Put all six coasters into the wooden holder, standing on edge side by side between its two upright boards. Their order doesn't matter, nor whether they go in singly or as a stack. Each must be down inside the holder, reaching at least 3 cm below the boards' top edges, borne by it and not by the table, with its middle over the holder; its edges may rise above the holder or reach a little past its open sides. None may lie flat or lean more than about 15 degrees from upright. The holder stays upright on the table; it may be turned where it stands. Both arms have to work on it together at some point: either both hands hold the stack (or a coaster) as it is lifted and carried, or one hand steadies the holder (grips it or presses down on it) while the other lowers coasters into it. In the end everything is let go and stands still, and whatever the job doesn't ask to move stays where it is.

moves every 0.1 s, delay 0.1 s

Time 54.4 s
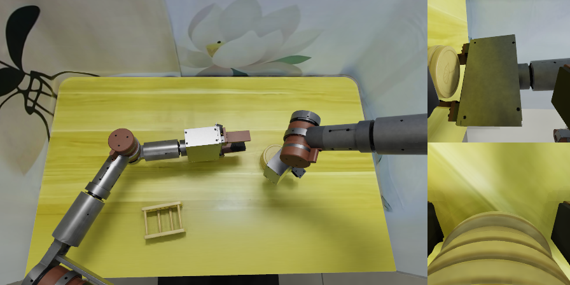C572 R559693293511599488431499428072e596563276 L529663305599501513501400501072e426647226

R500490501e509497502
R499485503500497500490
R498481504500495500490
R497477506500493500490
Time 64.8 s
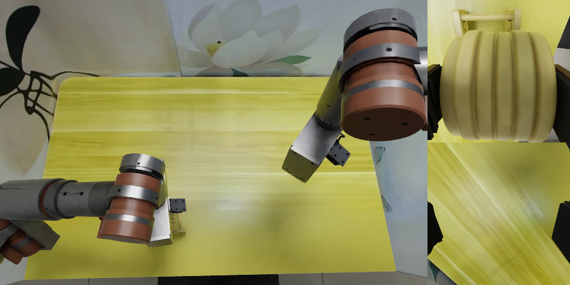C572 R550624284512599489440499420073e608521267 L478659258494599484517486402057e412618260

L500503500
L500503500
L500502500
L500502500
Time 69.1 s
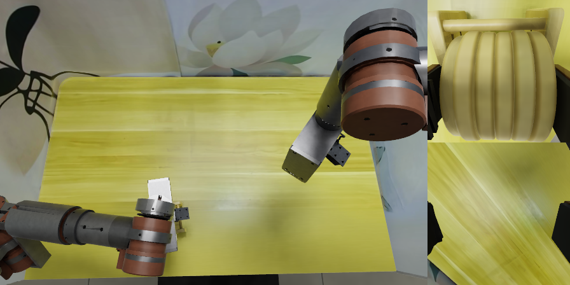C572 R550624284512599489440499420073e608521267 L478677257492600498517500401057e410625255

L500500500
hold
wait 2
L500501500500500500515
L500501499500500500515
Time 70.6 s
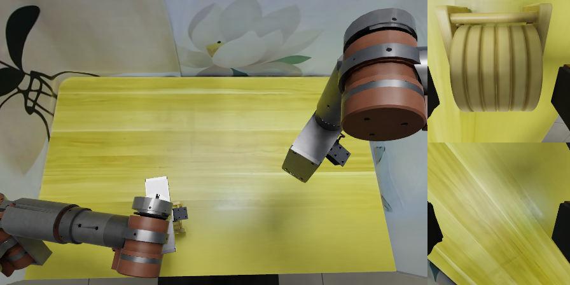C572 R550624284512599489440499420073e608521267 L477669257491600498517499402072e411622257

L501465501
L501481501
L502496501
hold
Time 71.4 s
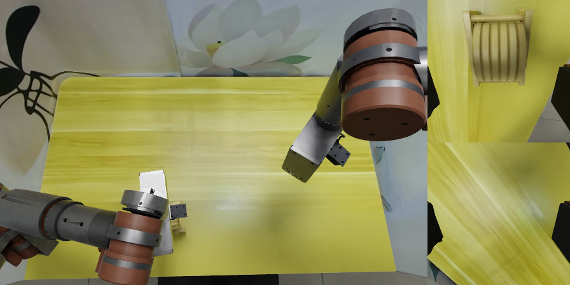C572 R550624284512599489440499420073e608521267 L478660257492600498517500401072e414619259

hold
hold
hold
hold
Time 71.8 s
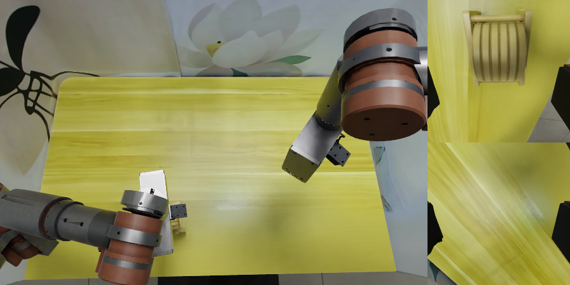C572 R550624284512599489440499420073e608521267 L478660257492600498517500401072e414619259

hold
hold
hold
hold
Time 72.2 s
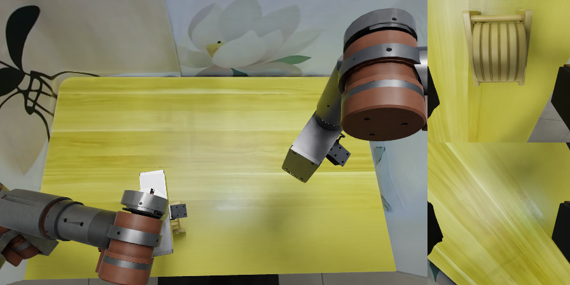C572 R550624284512599489440499420073e608521267 L478660257492600498517500401072e414619259

done
